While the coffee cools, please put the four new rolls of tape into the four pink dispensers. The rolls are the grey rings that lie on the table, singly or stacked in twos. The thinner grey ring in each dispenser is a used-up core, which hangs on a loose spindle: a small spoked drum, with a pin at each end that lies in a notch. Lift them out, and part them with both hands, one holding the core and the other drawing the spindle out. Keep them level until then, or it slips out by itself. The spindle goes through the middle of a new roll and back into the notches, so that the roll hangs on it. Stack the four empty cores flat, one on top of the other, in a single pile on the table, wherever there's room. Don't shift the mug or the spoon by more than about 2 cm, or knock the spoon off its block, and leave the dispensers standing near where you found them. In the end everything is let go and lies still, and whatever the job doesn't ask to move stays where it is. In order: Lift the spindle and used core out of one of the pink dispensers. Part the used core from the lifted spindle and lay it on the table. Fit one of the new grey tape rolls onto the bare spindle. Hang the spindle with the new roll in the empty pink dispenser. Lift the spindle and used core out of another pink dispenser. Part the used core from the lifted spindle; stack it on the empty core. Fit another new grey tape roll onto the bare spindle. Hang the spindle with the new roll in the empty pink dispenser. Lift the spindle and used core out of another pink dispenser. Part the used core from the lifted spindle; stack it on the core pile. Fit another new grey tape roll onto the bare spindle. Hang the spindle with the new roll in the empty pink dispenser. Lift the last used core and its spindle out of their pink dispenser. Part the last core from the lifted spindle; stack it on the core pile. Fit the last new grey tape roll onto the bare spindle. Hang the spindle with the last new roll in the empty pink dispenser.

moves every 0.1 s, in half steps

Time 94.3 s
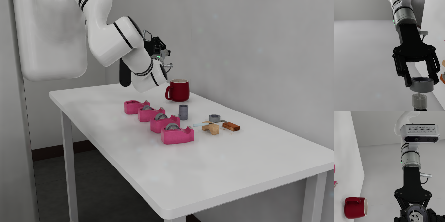C518 R495550576501498600505400498042e479522451 L505550584581517444486599509003e388521624

R498494501 L499502504
hold
hold
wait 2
L494500495
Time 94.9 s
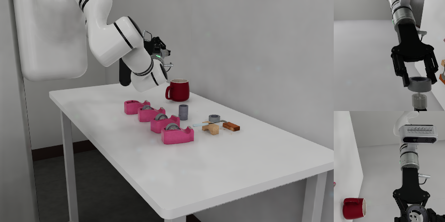C518 R494549576501497600505400497042e479522451 L505550584581517444486599509003e387521624

L491500492
L491500490
L491502490
L490502488
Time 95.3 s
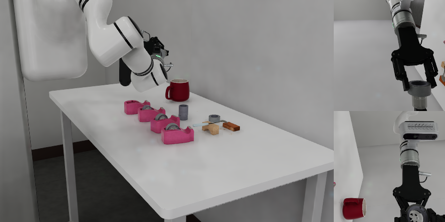C518 R494549576501497600505400497042e479522451 L503550583581517444486599509003e386521623

L492502488
L492500488
L492500488
L493502490
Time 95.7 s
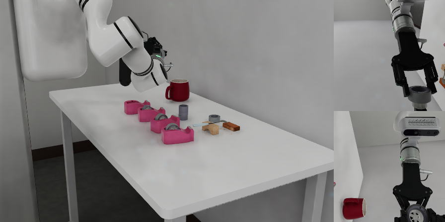C518 R494549576501497600505400497042e479522451 L502550580581517444486599509003e384521623

L493502490
L492502486
L492502486
L496500493
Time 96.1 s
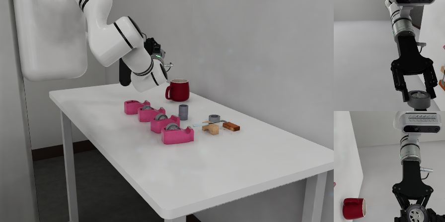C518 R494549576501497600505400497042e479522451 L500551579581517444486598510003e382521622

hold
hold
hold
L499500498500500500515
L499500498500500500515
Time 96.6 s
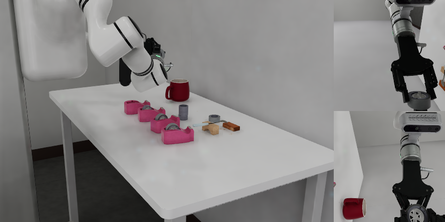C518 R494549576501497600505400497042e479522451 L500551578581517444486598510010e381521622

L473496516500500500511
L450490535
L456492529467492522500
L474496510434484546500
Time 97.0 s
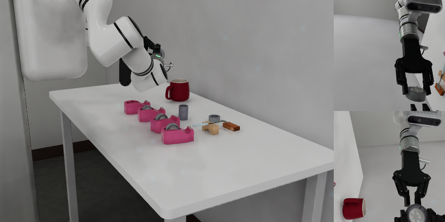C518 R494549576501497600505400497042e479522451 L493549582581517444474596491016e376518623

L484498496421482556517
L491500496413480561517
L494500493410480562510e495486510
L496496493412480561500e496486509
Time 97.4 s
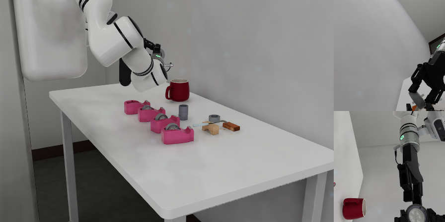C518 R494549576501497600505400497042e479522451 L491549580581517444444549433032e374514626

L495498491422484554500
L496500493431486549500
L515502487458490529500
L530502481488496510500
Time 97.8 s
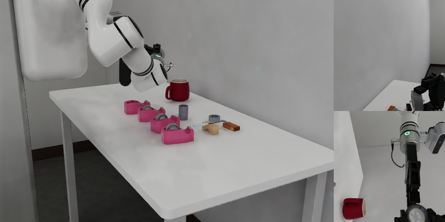C518 R494549576501497600505400497042e479522451 L492550578581518445444502417032e375512628

L522500481
L512496490
L505498496498500499468
L503498497498500499468
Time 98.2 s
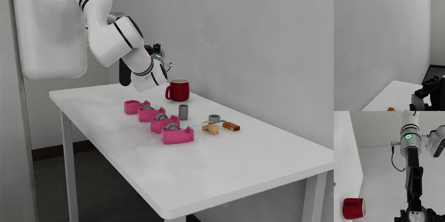C518 R494549576501497600505400497042e479522451 L494550576581518445444500417019e378513628

L502498499500500500480
L500498500500500500483
L501498502500500500483
L501498502500500500483
hold
R498500501500500500514
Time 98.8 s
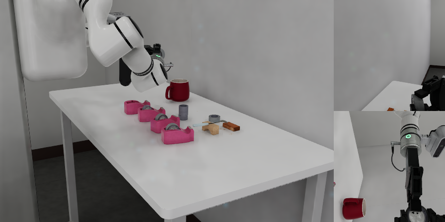C518 R494549576501497600505400497042e479522450 L494550576581518444444500417018e377513628

R498500501500500500512
R499502473500500500510 L482510516502496506490
R499504446 L463520531501490510490
R507510423500494500494 L467564545503472532490
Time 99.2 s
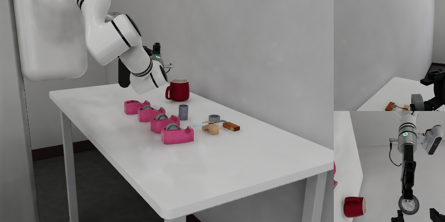C518 R494549569500496600505400496051e479520447 L490554580583524450449496414018e374510629

R512510413500486500494 L480600547504456551490
R516512425499486496500 L486604544505452555490
R509508445499488496500e509488495 L489596541507454554490
R503504474500492500500 L483576536508458556490
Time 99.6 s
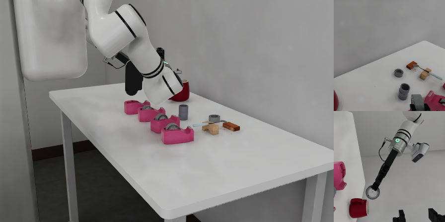C518 R496551556491496600505400497047e481516444 L486575590578559480485486402018e379506632

R502502493 L476560532506460557490e629466535
L467540530505462559490e648448530
L463522536509466560490
L453508532506468563490
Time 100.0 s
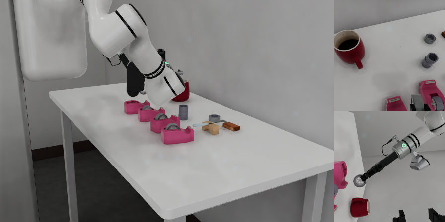C518 R497551555491497600505400497047e481516444 L477585597546589500521490403018e405498636

L446504528504470563490
L461524522501476548490
L475544514501482531490
L482534503501492516490
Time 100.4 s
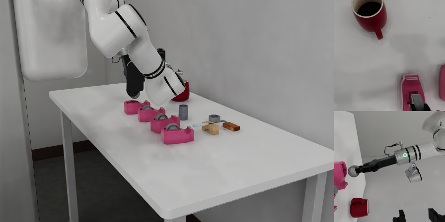C518 R497551555491496600505400497047e481516444 L469590602517598507538500408018e420492633

L494510495
L501500496
hold
hold
L499508498
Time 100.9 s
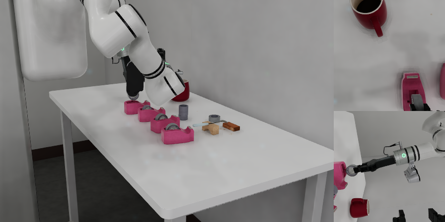C518 R496551555491496600505400497047e481516444 L469591601516598507538500407018e421493632

L498512499
L498512499
L498514499
L500516500
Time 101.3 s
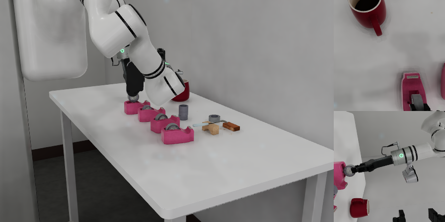C518 R496551555491496600505400497047e481516444 L469593601516598507538500407018e421494631

L498514501
L498514501
L498516499
L499514498
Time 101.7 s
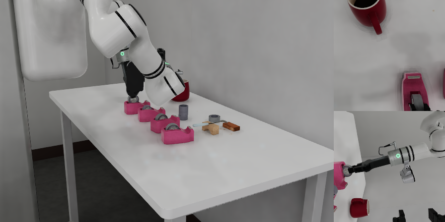C518 R496551555491496600505400497047e481516444 L469596601516598507538500407018e421496631

L499514498
L500516500
L498512499
L498512499
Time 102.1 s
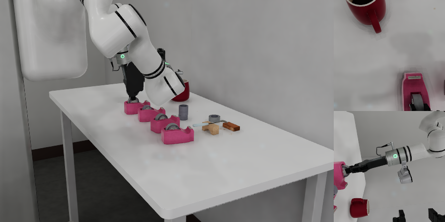C518 R496551555491496600505400497047e481516444 L469598601516598507538500407018e421498630

L498514501
L498510501
hold
hold
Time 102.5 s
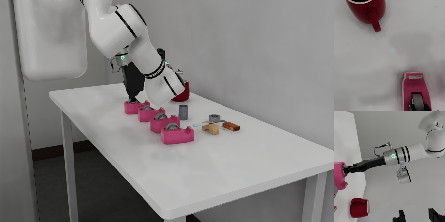C518 R496551555491496600505400497047e481516444 L469599601516598507538500407018e421498630

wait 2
L500500500500498500514
L500500500500498500511
L497472497500500500508
L494444493
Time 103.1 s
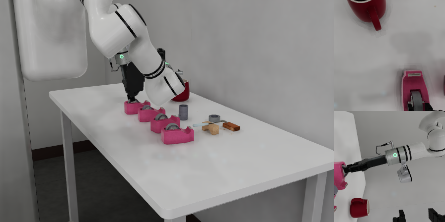C518 R496551555491496600505400497047e481516444 L468596600515599507538500408027e422497630

L520440463500506500500
L544450435502512499500
L561466407499516498500
L562482405500516500500
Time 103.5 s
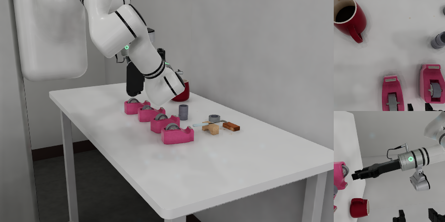C518 R496551555491496600505400497047e481516444 L476588588516599506531501405027e432494624

L549490425500512500500
L537492441498510499500
L517496472
L505496488
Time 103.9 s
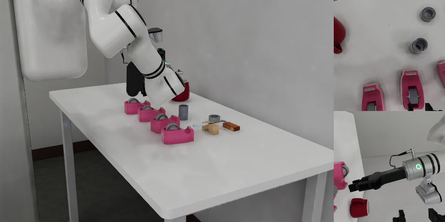C518 R496551555491496600505400497047e481516444 L482587579517598504526500403027e439495617

L499498498
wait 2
L506524500
L511550501500498500500
L506554500
